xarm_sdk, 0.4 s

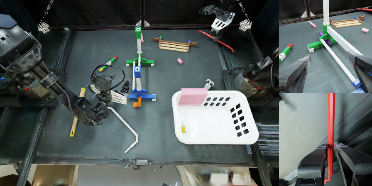R 286 -388 49, 0 0 -100, 73 -68 0, 8. L -2 86 105, 91 -39 -13, -39 -92 4, 59. Camera -399 -5 674, 50 2 -87, 1 -100 -2
right.set_servo_cartesian([286.3, -387.9, 48.9, -180.0, 0.1, 46.8])
right.set_gripper_position(121)
left.set_servo_cartesian([-1.5, 86.5, 104.5, 161.9, -82.3, -4.9])
left.set_gripper_position(844)

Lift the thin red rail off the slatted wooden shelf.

right.set_servo_cartesian([283.2, -396.9, 31.8, -179.6, 0.4, 46.3])
right.set_gripper_position(0)
left.set_servo_cartesian([-1.6, 86.4, 104.4, 161.8, -82.1, -4.8])
